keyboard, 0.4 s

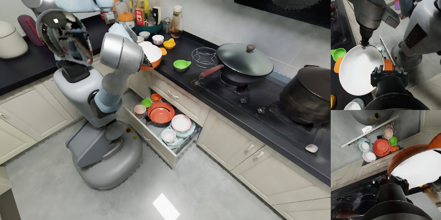R -85 585 816, 46 83 32, -39 -14 91, 9. L -270 545 870, 19 94 -28, -94 9 -33, 43. Camera 1334, 1 79 61, 100 -1 0

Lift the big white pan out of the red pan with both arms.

R> d25 f3 w32 i1 e2 l1 x9 L> d26 f6 w38 i1 e2 l1 x43
